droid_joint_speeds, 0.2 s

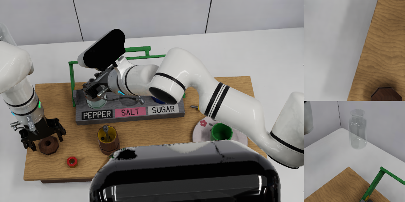R joints 65 121 -114 -60 31 50 16, 469 137 213, 49 49 -72, 71 -70 1, 34. L joints -45 -90 109 70 124 93 -226, 355 259 147, -1 0 -100, 31 -95 0, 60. Camera -26 35 971, 50 -4 -87, -7 -100 0

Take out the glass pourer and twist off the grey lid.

[-0.01, 0.01, 0.00, 0.03, 0.01, -0.04, -0.01, 1.00, 0.00, 0.00, 0.00, 0.00, 0.00, 0.00, 0.00, 0.00]
